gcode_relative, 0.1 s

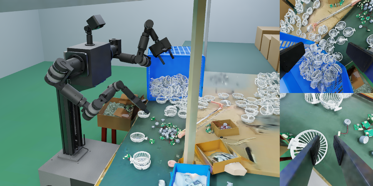R 385 79 63, 46 45 -76, 71 -70 1, 26. L 456 373 382, 55 -2 -83, -55 -75 -35, 86. Camera 959 -1611 856, -33 88 -34, 94 35 0

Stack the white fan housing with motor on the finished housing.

T1 G91 G1 X1.3 Y0.2 Z-5.5 A0.0 B0.0 C0.0 S25.8
